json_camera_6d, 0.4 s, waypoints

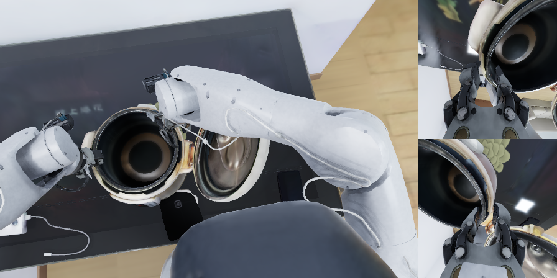R -96 -36 809, -20 22 96, 90 -35 27, 30. L -312 65 782, -1 15 99, 91 -42 7, 29. Camera 1027, 0 -27 -96
{"right": {"position": [-0.096, -0.036, 0.809], "rotation": [-0.392, -0.911, 0.126, 0.898, -0.350, 0.268], "gripper": 0.030}, "left": {"position": [-0.312, 0.065, 0.782], "rotation": [-0.425, -0.896, 0.130, 0.905, -0.419, 0.071], "gripper": 0.029}}

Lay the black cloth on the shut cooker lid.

{"right": {"position": [-0.089, -0.071, 0.728], "rotation": [-0.426, -0.900, -0.093, 0.812, -0.426, 0.399], "gripper": 0.031}, "left": {"position": [-0.280, 0.075, 0.717], "rotation": [-0.555, -0.816, 0.161, 0.829, -0.559, 0.023], "gripper": 0.029}}
